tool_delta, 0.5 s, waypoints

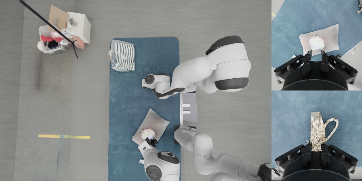R 179 1045 116, 26 96 -3, 9 1 100, 27. L 102 837 -337, 6 100 0, 73 -5 68, 34. Camera 1078, 0 100 7, 100 0 0

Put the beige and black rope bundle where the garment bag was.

R508500501498501500543 L500500500500500500501
